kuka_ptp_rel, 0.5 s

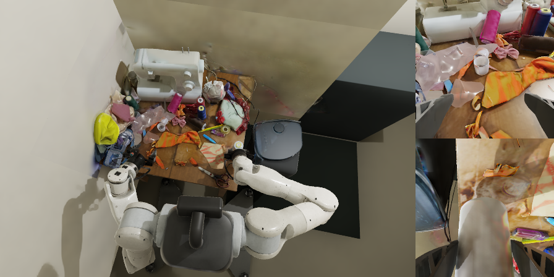R joints -49 -28 16 -130 -79 -13 68, 390 -164 81, 62 0 -78, 0 100 0, 53. L joints 118 -81 -124 -135 5 49 -51, 351 298 139, 78 -23 -58, -28 -96 1, 82. Camera 29 -28 1201, 34 2 -94, 5 -100 -1

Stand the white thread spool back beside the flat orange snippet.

R: PTP_REL {A1 -1.41, A2 -0.82, A3 -1.31, A4 1.97, A5 -2.68, A6 1.22, A7 -1.67}
R: GRIP(37.6)
